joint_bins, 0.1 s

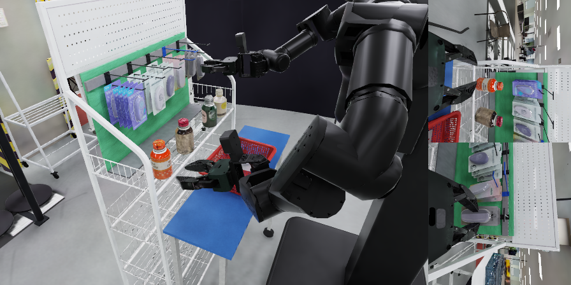R joints -50 -55 87 -104 -64 -19 -47, 607 -194 237, 99 11 -10, 11 -99 0, 37. L joints 1 72 -64 -111 50 -33 46, 415 314 87, 96 0 -30, 0 -100 0, 50. Camera 50 872 618, 36 -76 -54, -91 -42 0

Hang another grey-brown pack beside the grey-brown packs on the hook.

128 129 128 130 127 128 129 66 128 128 128 128 128 128 128 147
